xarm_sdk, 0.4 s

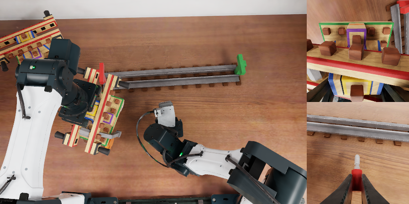R 293 -2 72, 82 12 -56, 16 -99 1, 14. L 261 197 240, 5 -17 -98, 94 -34 10, 64. Camera 31 29 898, 35 0 -94, -3 -100 -1
right.set_servo_cartesian([292.6, -2.2, 71.6, 178.8, -55.6, 10.1])
right.set_gripper_position(123)
left.set_servo_cartesian([260.8, 196.5, 239.9, 173.9, 8.3, 69.4])
left.set_gripper_position(574)

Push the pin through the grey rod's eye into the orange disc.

right.set_servo_cartesian([214.6, 62.4, 64.9, 182.3, -55.6, 47.4])
right.set_gripper_position(0)
left.set_servo_cartesian([248.2, 196.6, 194.7, 179.8, 8.4, 70.6])
left.set_gripper_position(207)
